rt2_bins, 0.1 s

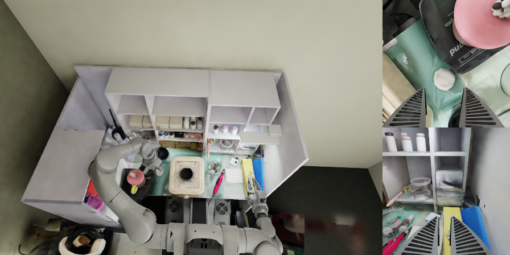R 371 -317 175, 93 4 -36, 5 -100 -1, 21. L 467 293 96, 10 -6 -99, 55 83 1, 70. Camera -87 41 1482, 54 2 -84, 3 -100 0

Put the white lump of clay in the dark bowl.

0 128 128 128 128 128 128 209 128 128 127 128 128 127 102
